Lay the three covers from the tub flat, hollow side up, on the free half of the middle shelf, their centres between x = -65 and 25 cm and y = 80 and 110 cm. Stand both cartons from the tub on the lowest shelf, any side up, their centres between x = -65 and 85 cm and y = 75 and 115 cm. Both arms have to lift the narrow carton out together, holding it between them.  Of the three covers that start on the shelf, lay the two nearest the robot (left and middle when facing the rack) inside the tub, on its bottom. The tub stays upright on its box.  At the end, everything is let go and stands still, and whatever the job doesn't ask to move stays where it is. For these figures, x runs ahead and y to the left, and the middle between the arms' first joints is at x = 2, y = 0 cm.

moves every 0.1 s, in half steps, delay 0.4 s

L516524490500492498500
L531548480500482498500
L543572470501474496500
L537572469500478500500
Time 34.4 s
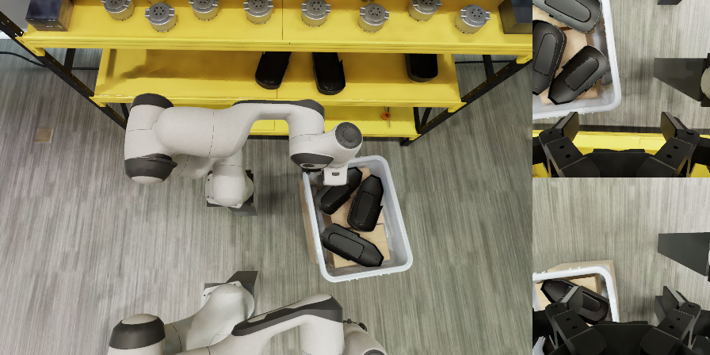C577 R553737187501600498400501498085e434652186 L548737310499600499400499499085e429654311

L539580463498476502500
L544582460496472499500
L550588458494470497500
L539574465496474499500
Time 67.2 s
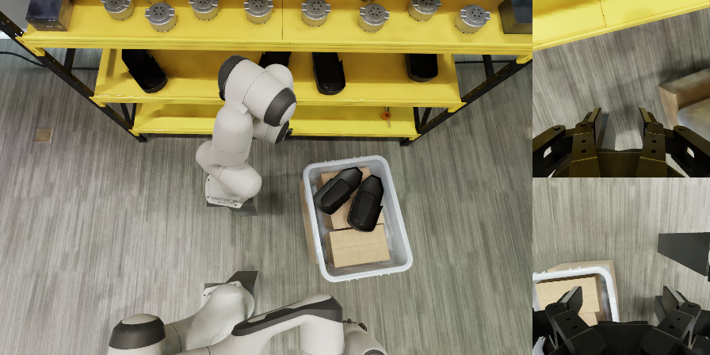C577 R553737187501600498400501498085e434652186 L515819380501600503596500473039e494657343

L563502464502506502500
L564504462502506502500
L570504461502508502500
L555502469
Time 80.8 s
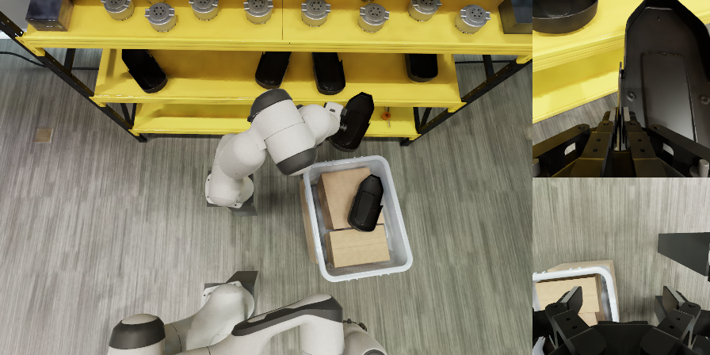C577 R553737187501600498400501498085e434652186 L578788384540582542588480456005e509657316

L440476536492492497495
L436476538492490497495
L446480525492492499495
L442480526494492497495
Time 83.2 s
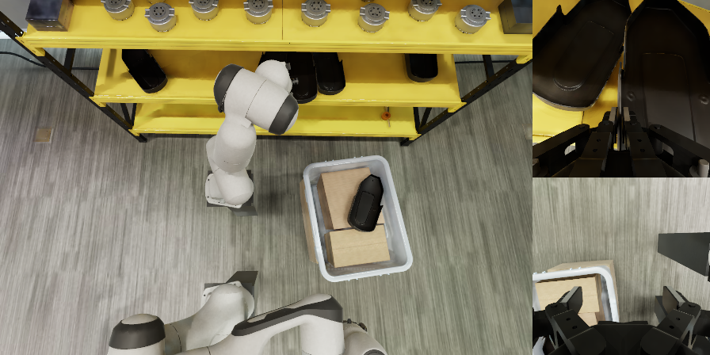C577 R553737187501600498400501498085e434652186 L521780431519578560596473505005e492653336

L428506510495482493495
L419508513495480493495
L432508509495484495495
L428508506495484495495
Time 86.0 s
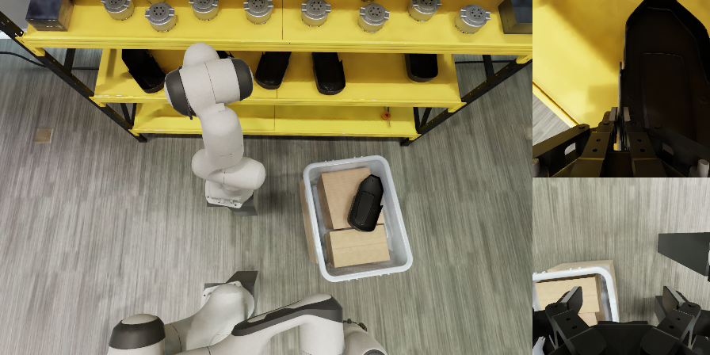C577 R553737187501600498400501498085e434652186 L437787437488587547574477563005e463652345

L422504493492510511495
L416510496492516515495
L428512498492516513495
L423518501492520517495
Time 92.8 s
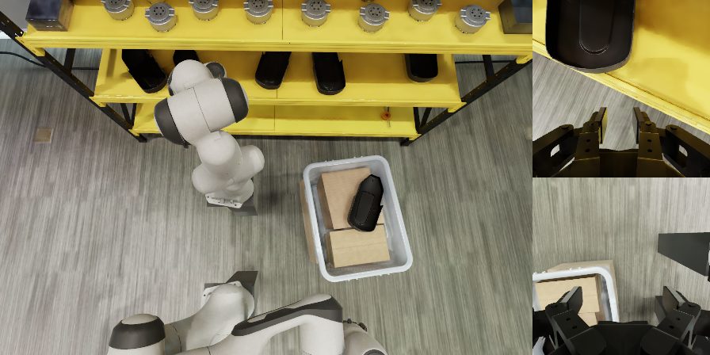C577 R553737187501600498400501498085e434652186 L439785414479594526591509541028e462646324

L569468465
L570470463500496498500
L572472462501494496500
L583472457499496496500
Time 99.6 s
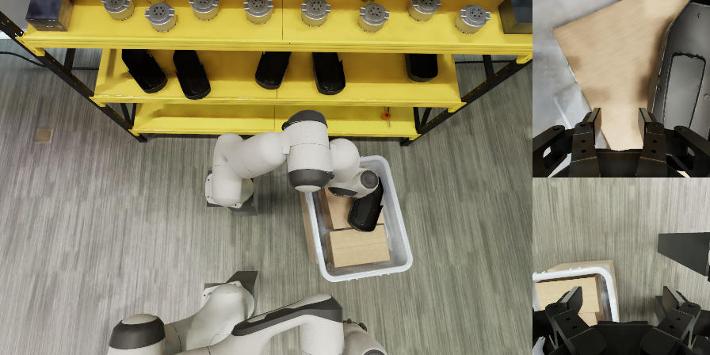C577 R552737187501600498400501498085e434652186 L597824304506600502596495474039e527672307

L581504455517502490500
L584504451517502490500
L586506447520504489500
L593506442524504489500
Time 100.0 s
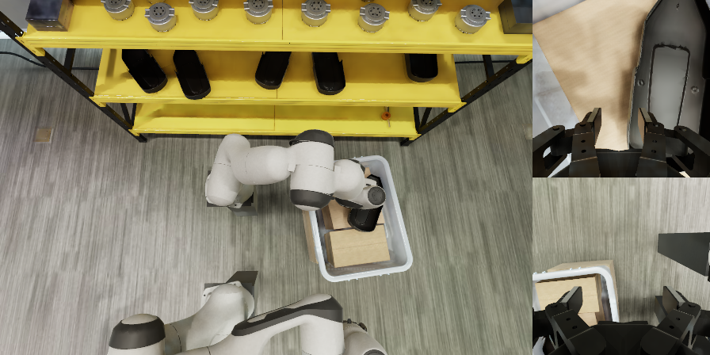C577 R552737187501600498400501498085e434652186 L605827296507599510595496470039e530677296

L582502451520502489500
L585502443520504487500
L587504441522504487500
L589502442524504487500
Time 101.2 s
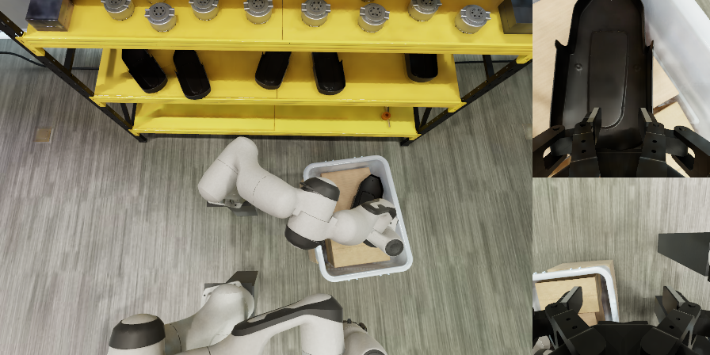C577 R552737187501600498400501498085e434652186 L627835274513592537592503462039e532701270

L540486473501496490500
L540484473501496490500e491530477
L538484475501498490500e489528476
L533484478501498492500
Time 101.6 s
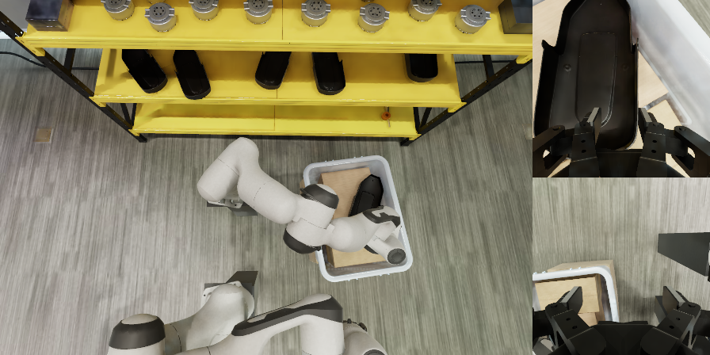C577 R552737187501600498400501498085e434652186 L630836271514590541592504460039e532707266

L527484478499500492500
L525482481497500494500
L526480485495498493500
L526478487495498493500
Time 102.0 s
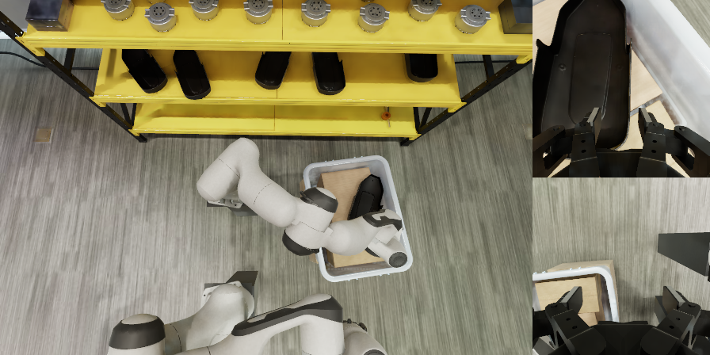C577 R552737187501600498400501498085e434652186 L632836269515589543592503461039e531710265

L526478487495498493500
L520482489497500495500
L512490489
L505498493
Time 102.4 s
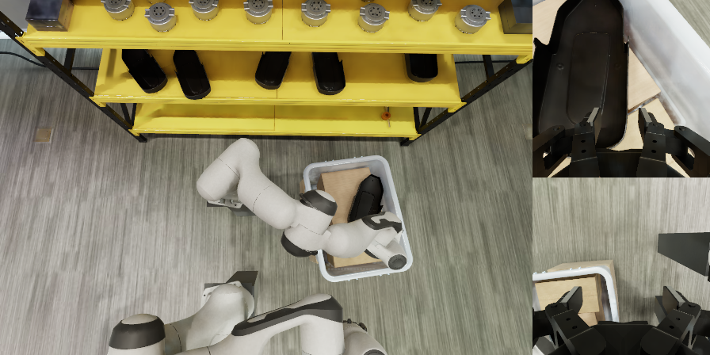C577 R552737187501600498400501498085e434652186 L633837268516588544592503461039e531711263

L500502498
hold
L499502504
hold
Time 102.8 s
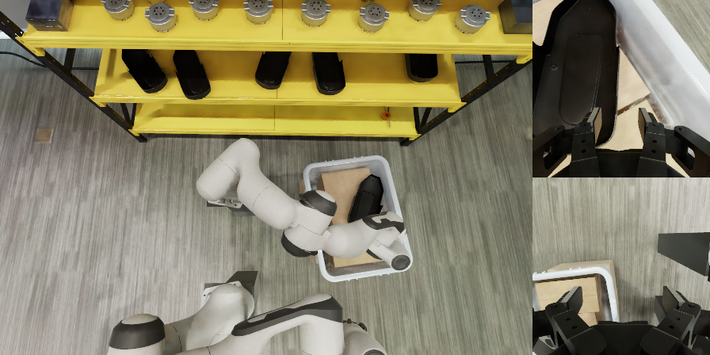C577 R552737187501600498400501498085e434652186 L636834267517589543592500462039e531711263

hold
hold
hold
L495520509496506501500
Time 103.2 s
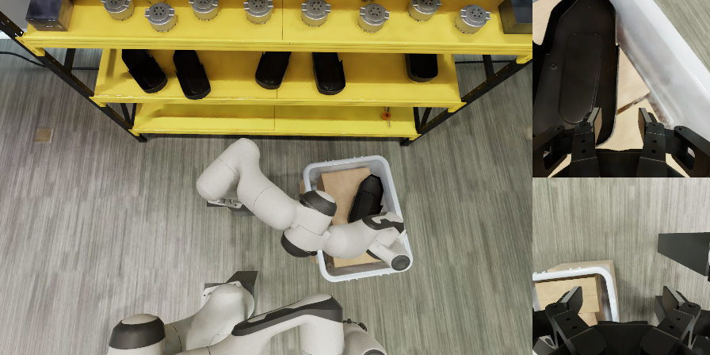C577 R552737187501600498400501498085e434652186 L636834267517589543592500462039e531711263

L491540519491512505500
L496566532492512503500
L500586540492506503500
L502572531492502503500
L506560517492502501500
L511546506494502501500
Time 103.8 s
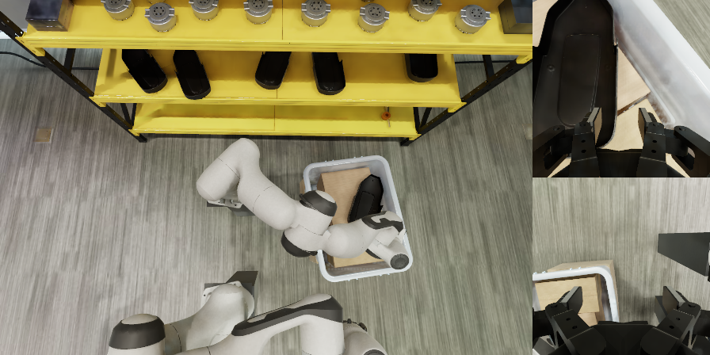C577 R552737187501600498400501498085e434652186 L636836268518589542591501458039e531713264

L511530495494500499500
L509522493494500499500
L507516491494500499460
L505510493494500499460
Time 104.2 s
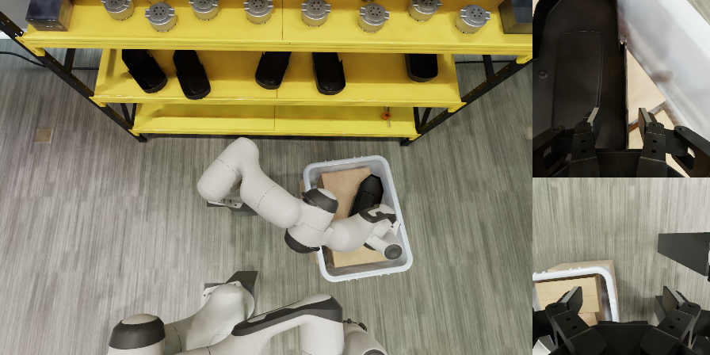C577 R552737187501600498400501498085e434652186 L635847275518590541590502457039e534718266

L505508493494500501463
L503506492494498501479
L501510494492498501489
L497512495494498501494
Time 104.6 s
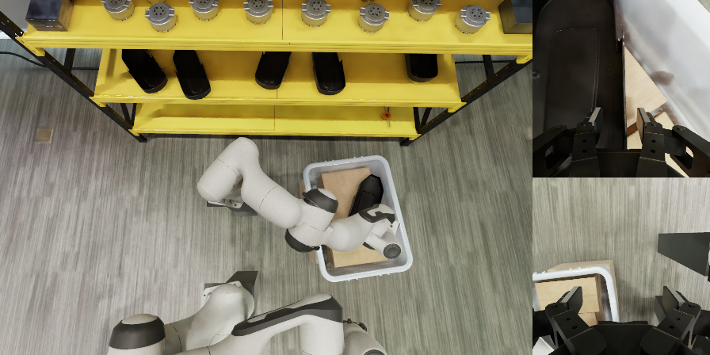C577 R552737187501600498400501498085e434652186 L636849275518589541590502456029e534721267

L497512495494498501494
L497510495494500501494
L497510495
L497510495
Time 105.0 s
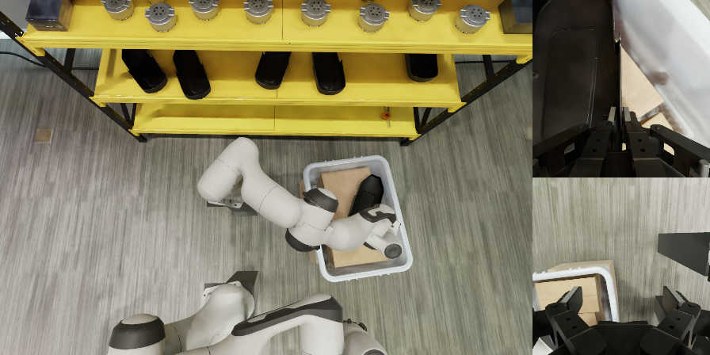C577 R552737187501600498400501498085e434652186 L637849275518590540590501456006e535721267

L497510494
L497510494
L497488494
L497466495
L495422495
L495380495
L491340495
L484314498
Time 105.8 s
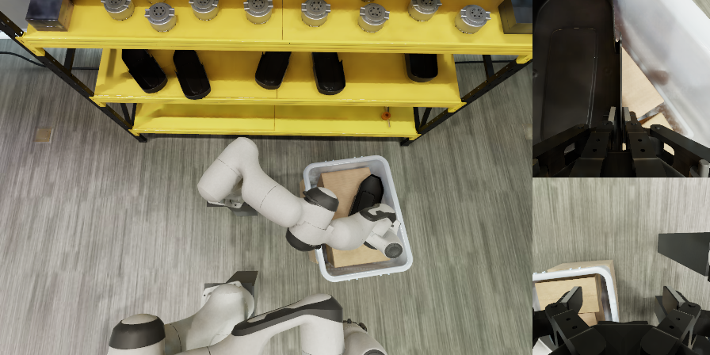C577 R552737187501600498400501498085e434652186 L637849275518590540590501456006e535720267

L478350501
L473396504e465412491
L472446510506502503494e473448488
L472480514508502503494
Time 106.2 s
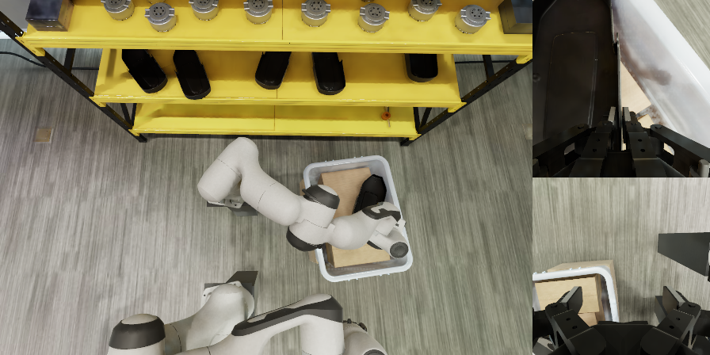C577 R552737187501600498400501498085e434652186 L640837274519591537590499457006e534713268

L474492513506500503494
L480490511
L487486508
L494482503
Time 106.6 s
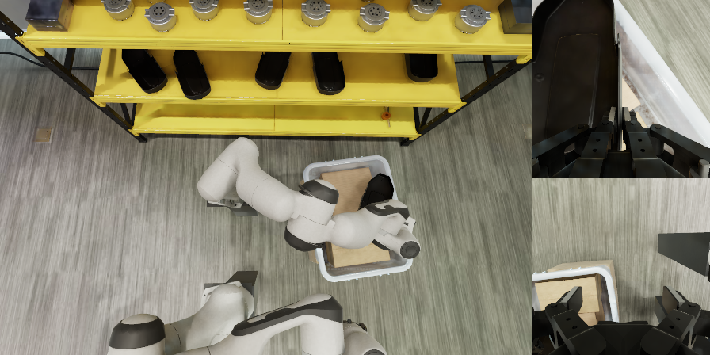C577 R552737187501600498400501498085e434652186 L640823272519591536590498456006e531701268

L496484499
L498488498
L498494500
hold
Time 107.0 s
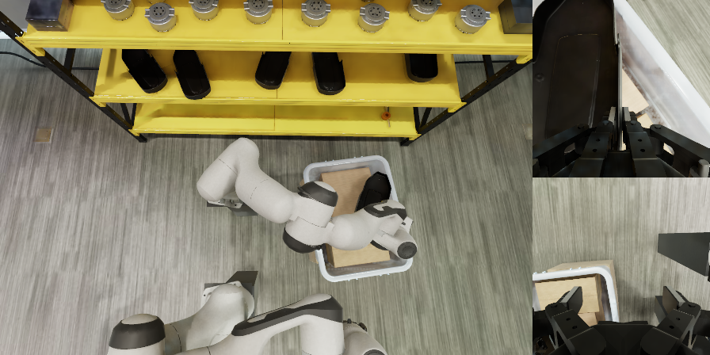C577 R552737187501600498400501498085e434652186 L637823274518591538590501456006e530701267

L500504500
L500506498
L502504498
L503504496
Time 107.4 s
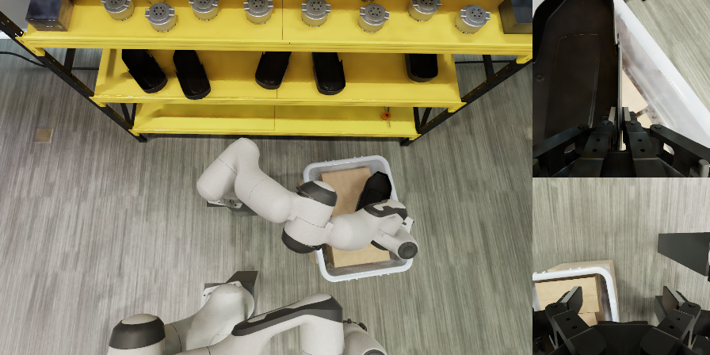C577 R552737187501600498400501498085e434652186 L637821274518591538590500457006e529699267

L503504496
L503504496
L502504498
L502504498
L504504499
L504502501
L504502501
L504502501
L504488527500504500494
L503474553500506500494
L501460579498510500494
L498458574498508500494
L489448579498510502494
L483442578498510502494
L481438582498514502494
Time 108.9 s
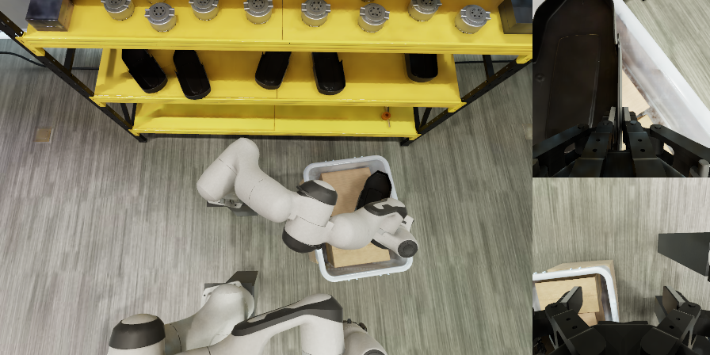C577 R552737187501600498400501498085e434652186 L637821276518591538589501455006e530698268

L481448566498512500494
L478448570498512500494
L476448573500512500494
L477446582500514500494
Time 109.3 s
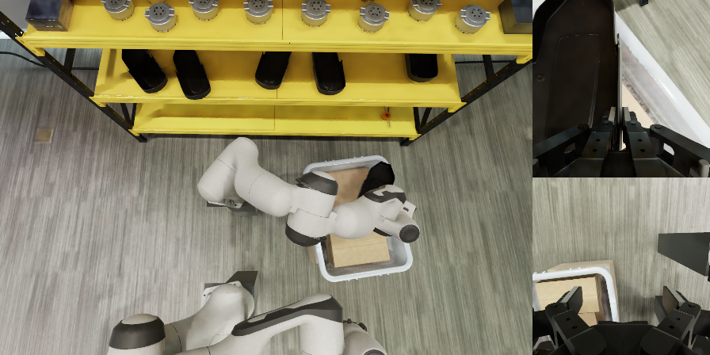C577 R552737187501600498400501498085e434652186 L638816288519591536588500452006e530693273

L479452566500512500494
L476450569498512500494
L474448571498514498494
L473446579498516498494
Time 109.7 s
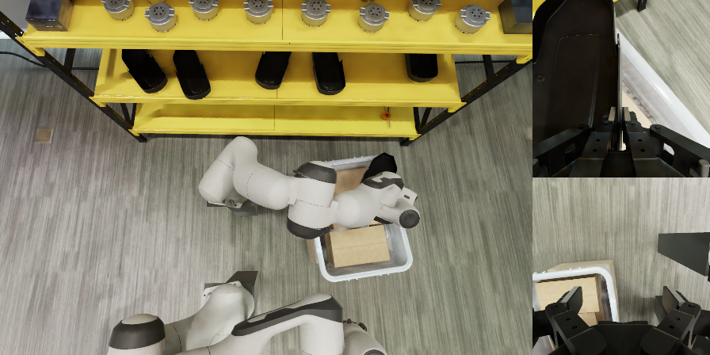C577 R552737187501600498400501498085e434652186 L638810298521592534585500448006e529686278

L473454565498514498494
L470452569498514498494
L468450568496516497494
L466448574496518497494
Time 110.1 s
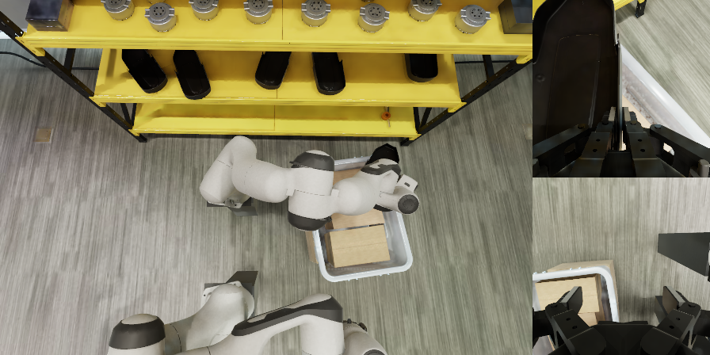C577 R552737187501600498400501498085e434652186 L637804309523592532583499443006e528681284

L468456558496514497494
L466456558497514495494
L464454558497516494494
L461452563495520493494
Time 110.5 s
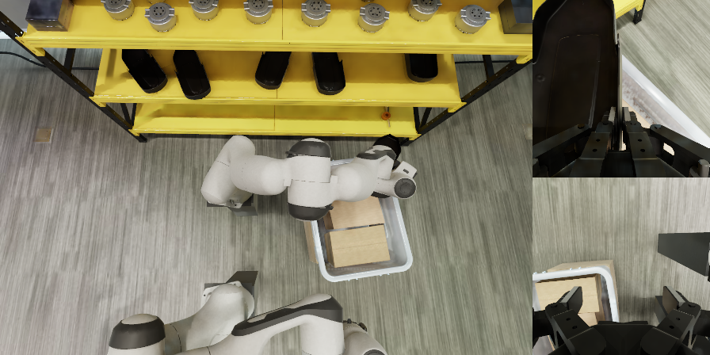C577 R552737187501600498400501498085e434652186 L635799320526592530579498439006e527676290

L463460549495518493494
L456458554495516493494e458454553
L452456556497518492494e454454552
L447454559497518490494
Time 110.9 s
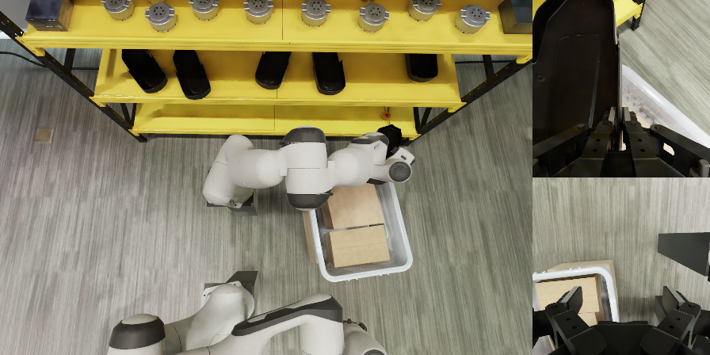C577 R552737187501600498400501498085e434652186 L633793331529591528575496434006e524671297

L454464544495514491494
L449464545495512491494
L445462549497512492494
L440460554497512490494
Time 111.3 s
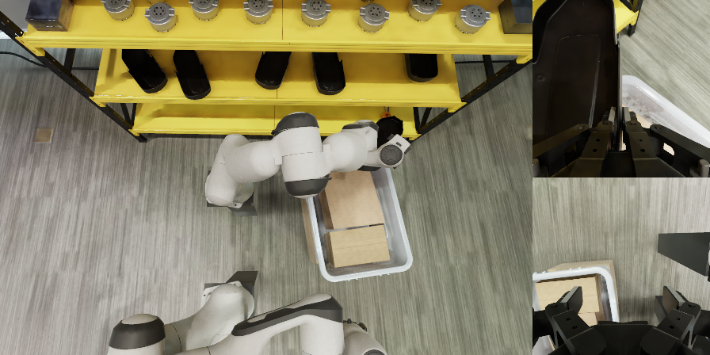C577 R552737187501600498400501498085e434652186 L629789342534590526570494429006e521666305

L448466541497510492494
L441466544497508490494
L437466546499508490494
L432464551502506488494
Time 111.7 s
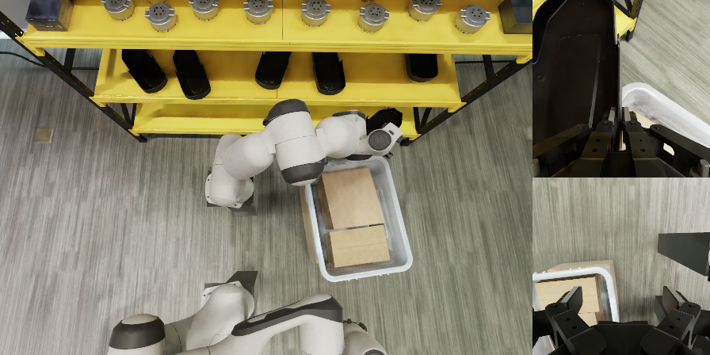C577 R552737187501600498400501498085e434652186 L624785352539589523565491425006e516662312

L440470538501506490494
L436470540501504490494
L434470539501504490494
L427468546504502488494
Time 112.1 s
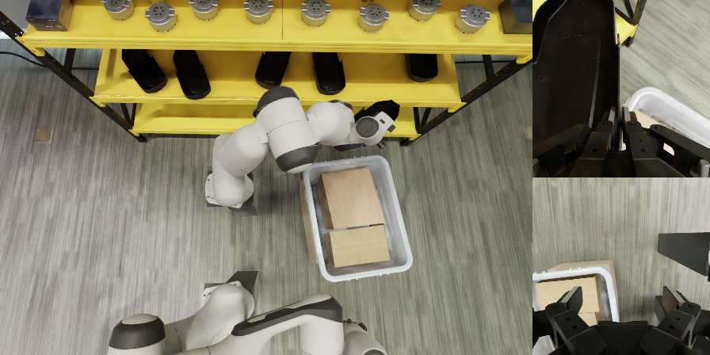C577 R552737187501600498400501498085e434652186 L617782361543587522562489423006e511659319

L438472536503502490494
L432472537505502493494
L430472537505502493494
L424472542507502491494
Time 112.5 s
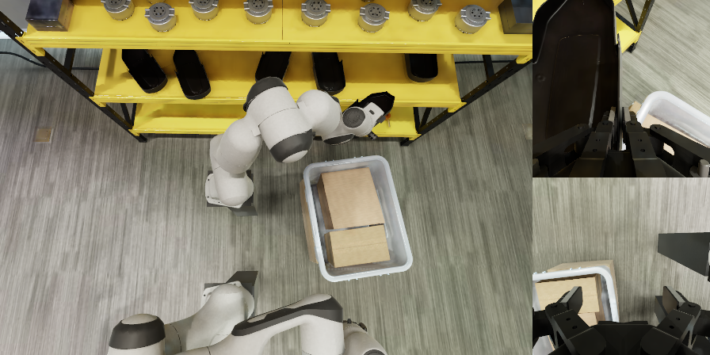C577 R552737187501600498400501498085e434652186 L609779370547585523562487422006e506656324

L435474531505502491494
L431476533507500491494
L427476532505498493494
L420476535507498491494
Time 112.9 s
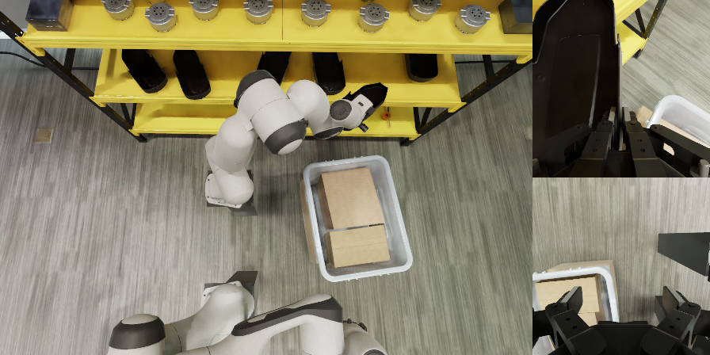C577 R552737187501600498400501498085e434652186 L601777378549583525562486423006e501654328

L434478525505498493494
L428478526505496493494
L423478528505494495494
L415476533507492495494
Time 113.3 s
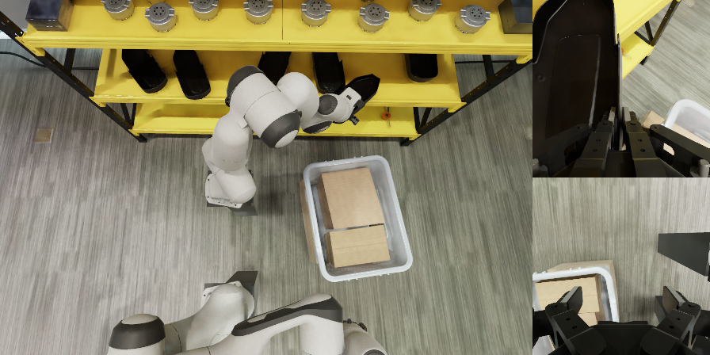C577 R552737187501600498400501498085e434652186 L592776386552581528563486424006e496653331

L428478524507494495494
L424478524506494497494
L420480523506494497494
L411480530506492497494
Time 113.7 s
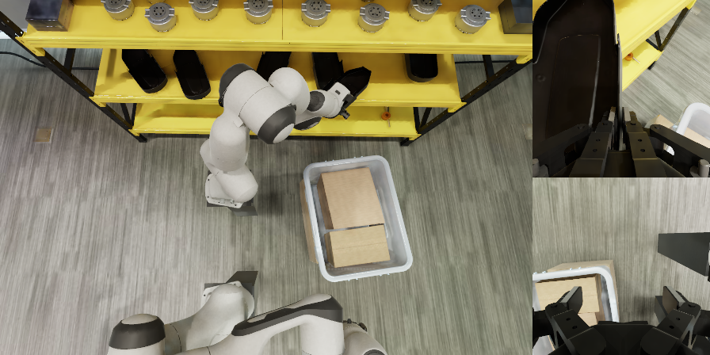C577 R552737187501600498400501498085e434652186 L582775393552579532566486426006e492652332

L424480522506494497494
L421482519506492499494
L417482519506492499494
L410482522506490499494
